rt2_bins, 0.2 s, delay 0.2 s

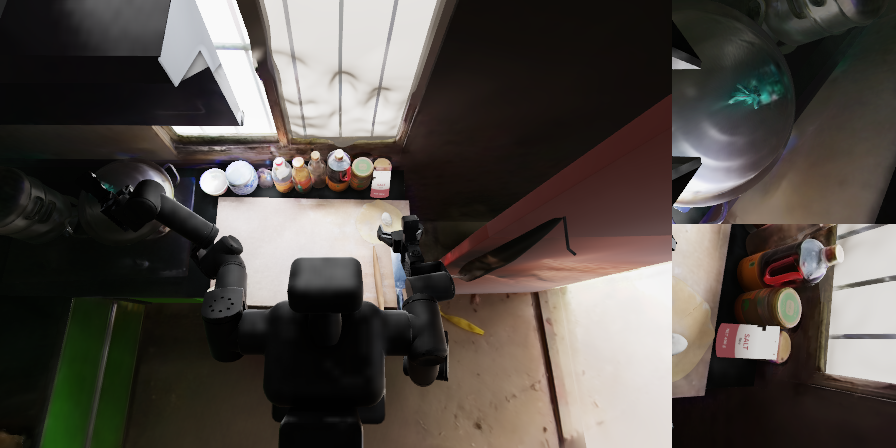R 359 -227 260, 80 12 -58, 14 -99 0, 107. L 412 681 337, 49 53 -69, 73 -68 0, 66. Camera -3 -21 1403, 30 0 -95, 1 -100 0

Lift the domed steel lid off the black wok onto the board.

0 128 128 128 128 128 128 0 129 131 129 128 127 131 99
